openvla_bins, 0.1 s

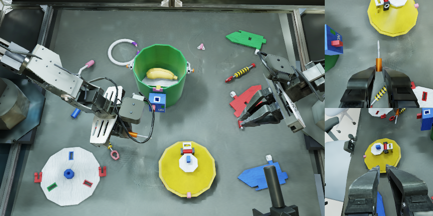R 182 28 687, -78 48 41, -9 -73 68, 9. L -89 64 805, 46 49 74, -21 87 -44, 11. Camera 836, -1 -44 -90

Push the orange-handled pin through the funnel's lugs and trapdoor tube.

126 131 131 128 127 129 31 129 130 126 129 128 127 0
